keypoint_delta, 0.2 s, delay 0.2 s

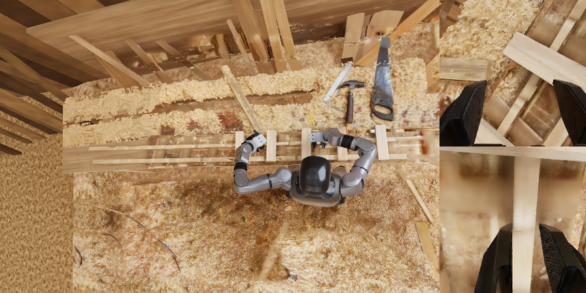R 42 1679 210, -26 96 -8, -1 8 100, 21. L -259 1547 213, 35 84 41, 52 19 -83, 58. Camera 1690, -29 95 12, 95 30 0

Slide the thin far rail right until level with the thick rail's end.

R524499498500502516499500486 L500500500502501496498499504
